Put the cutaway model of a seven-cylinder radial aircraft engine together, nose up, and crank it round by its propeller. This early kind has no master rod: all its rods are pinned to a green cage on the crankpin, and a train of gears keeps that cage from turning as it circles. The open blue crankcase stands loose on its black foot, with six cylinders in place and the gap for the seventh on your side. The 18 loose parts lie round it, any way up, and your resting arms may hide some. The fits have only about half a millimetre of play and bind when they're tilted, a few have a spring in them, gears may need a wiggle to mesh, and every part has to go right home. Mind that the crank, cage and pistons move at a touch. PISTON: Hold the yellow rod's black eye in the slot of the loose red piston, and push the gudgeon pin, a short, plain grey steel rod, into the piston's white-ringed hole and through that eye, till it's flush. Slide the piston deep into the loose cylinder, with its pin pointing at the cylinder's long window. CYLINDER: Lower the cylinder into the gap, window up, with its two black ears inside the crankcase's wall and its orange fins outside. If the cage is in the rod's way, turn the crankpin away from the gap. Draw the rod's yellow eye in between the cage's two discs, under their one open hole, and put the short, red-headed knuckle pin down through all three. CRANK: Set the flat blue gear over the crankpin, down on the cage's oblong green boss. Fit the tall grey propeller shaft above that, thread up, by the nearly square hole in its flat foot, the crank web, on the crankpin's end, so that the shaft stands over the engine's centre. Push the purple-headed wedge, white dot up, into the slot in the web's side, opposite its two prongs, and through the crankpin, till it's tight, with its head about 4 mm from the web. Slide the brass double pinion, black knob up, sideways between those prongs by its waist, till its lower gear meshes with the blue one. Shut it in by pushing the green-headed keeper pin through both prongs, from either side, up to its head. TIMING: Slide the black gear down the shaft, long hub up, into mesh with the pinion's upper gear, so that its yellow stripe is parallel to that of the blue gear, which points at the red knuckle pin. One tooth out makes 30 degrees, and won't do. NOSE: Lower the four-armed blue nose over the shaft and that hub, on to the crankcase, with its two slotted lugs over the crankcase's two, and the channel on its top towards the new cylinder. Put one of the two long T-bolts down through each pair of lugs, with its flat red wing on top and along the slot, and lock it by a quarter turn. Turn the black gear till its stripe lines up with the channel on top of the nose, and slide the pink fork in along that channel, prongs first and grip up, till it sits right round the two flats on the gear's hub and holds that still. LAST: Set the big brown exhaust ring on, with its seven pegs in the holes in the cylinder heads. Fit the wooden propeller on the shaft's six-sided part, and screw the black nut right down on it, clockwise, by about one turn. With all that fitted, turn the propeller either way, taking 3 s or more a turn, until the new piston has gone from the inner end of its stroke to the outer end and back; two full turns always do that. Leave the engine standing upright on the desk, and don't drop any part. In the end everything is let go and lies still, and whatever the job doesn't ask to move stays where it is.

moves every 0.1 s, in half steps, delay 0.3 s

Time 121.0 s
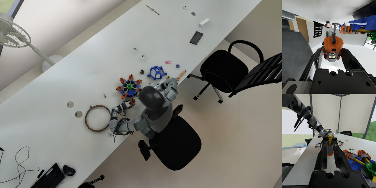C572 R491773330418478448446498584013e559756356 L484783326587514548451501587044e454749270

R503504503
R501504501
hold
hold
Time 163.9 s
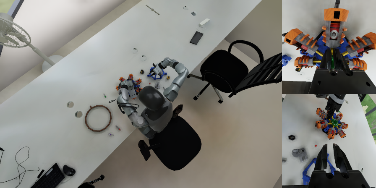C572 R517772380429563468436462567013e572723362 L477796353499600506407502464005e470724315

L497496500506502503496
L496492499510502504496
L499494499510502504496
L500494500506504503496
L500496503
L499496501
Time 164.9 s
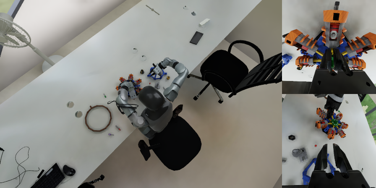C572 R517772380429563468436462567013e572723362 L477795352498599510406502465005e469722314

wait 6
L500500500499498504496
L500500500497498509496
L500500500497498511496
L500500500497498511496
L500502497497498509496
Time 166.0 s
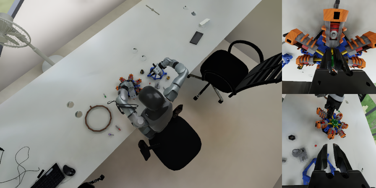C572 R517772380429563468436462567013e572723362 L477795353496599510406500466005e469722314

hold
hold
hold
hold
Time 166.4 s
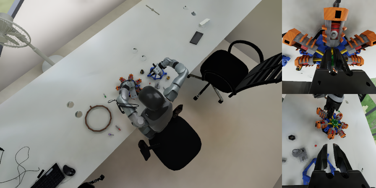C572 R517772380429563468436462567013e572723362 L477795353491599510406495465005e470721315

hold
hold
hold
L501502499503500497496
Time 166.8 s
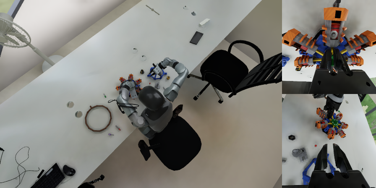C572 R517772380429563468436462567013e572723362 L477795353491599509407494465005e470721315

L501502499506500497496
hold
hold
hold
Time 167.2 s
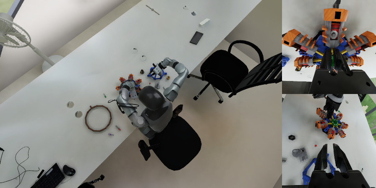C572 R517772380429563468436462567013e572723362 L477795352492599510407496464005e470721315

hold
hold
hold
hold
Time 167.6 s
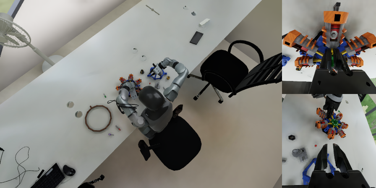C572 R517772380429563468436462567013e572723362 L477795352492599511407496464005e469721314

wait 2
L501502501
L500502503
L497502506499500499496
L499502507
L496500510
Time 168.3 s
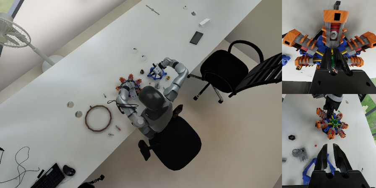C572 R517772380429563468436462567013e572723362 L477795352492599511407496464005e469721314

L496500510
L496500510
L495500511
L495500514
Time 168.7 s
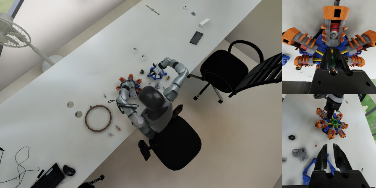C572 R517772380429563468436462567013e572723362 L477795353493599510406497465005e470722315

L495500511
L497500509
L499500504
hold
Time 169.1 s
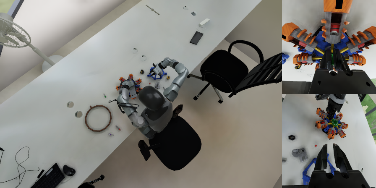C572 R517772380429563468436462567013e572723362 L476795355493599511407497464005e471723315

hold
L500502500499502501514
L499502499499502501506
hold
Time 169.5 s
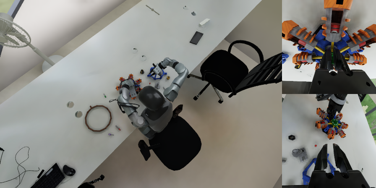C572 R517772380429563468436462567013e572723362 L476795356493599511407497464005e471723316

hold
hold
hold
hold
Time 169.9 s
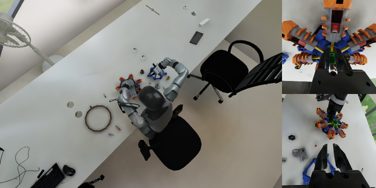C572 R517772380429563468436462567013e572723362 L476795356492599511406496465011e472724316

L500500500500500500505
L500500500500500500505
hold
hold
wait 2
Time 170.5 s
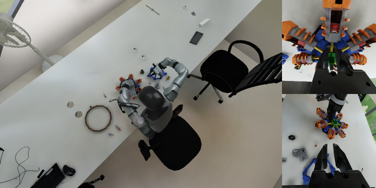C572 R517772380429563468436462567013e572723362 L476795356492599511406496465015e471723316

L501482499
L503464497
L507448496
L514446494
L511466494
L510486496
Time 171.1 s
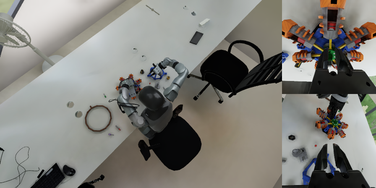C572 R517772380429563468436462567013e572723362 L475791356490599511406495465015e471721315

L510496498
L507496501
L507496501
L506494503
